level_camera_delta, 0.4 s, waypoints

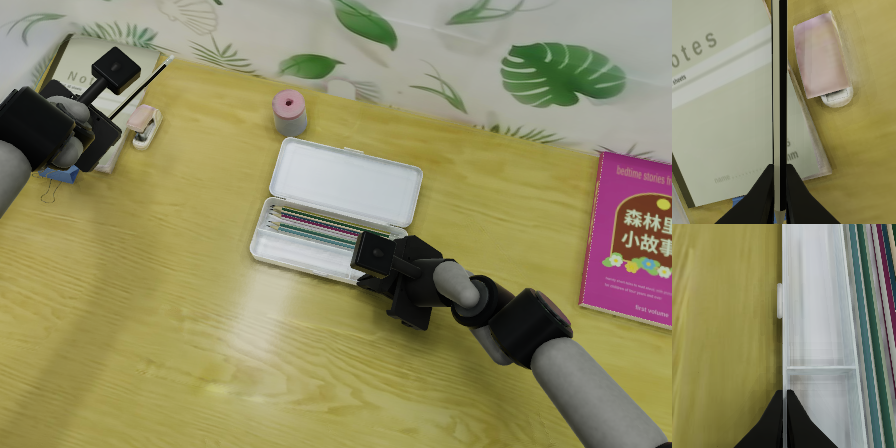R 40 779 212, -68 71 18, 26 0 97, 2. L -327 727 409, -7 90 42, 76 32 -57, 6. Camera 804, 0 94 35, 100 0 0

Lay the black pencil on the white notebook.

R500500500500500500498 L480501514507484504496
